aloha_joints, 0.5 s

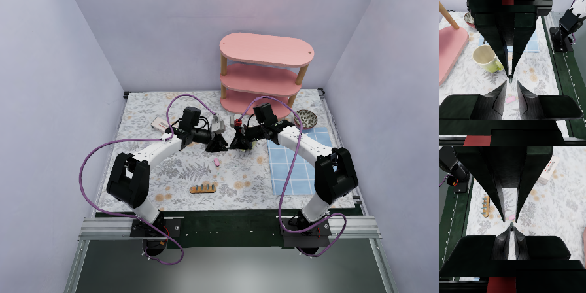R joints 27 96 70 -23 -53 -40, 299 -13 156, -1 89 -46, 100 -1 -4, 6. L joints -26 94 64 -12 58 35, 296 12 159, -1 -93 -36, -100 0 3, 24. Camera -177 29 949, 51 1 -86, 0 -100 -1
[-0.454, 1.633, 1.111, -0.208, 1.007, 0.607, 0.26, 0.477, 1.675, 1.220, -0.405, -0.926, -0.694, 0.07]

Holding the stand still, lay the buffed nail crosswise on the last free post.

[-0.460, 1.645, 1.094, -0.154, 0.990, 0.598, 0.26, 0.477, 1.675, 1.220, -0.405, -0.925, -0.694, 0.02]
